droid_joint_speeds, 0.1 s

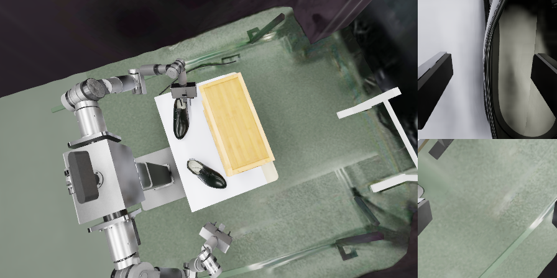R joints 128 -59 -89 -120 42 133 -22, 384 -418 151, 33 0 -94, 62 -75 22, 80. L joints -112 -66 112 -110 -60 109 62, 419 352 72, -11 -41 -91, -97 25 1, 49. Camera 403 -119 1358, 6 16 -99, 95 -33 1

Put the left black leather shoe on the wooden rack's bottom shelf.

[0.00, 0.00, 0.00, 0.00, 0.00, 0.00, 0.00, 0.00, 0.01, -0.01, 0.01, 0.00, 0.02, -0.01, 0.00, 0.40]
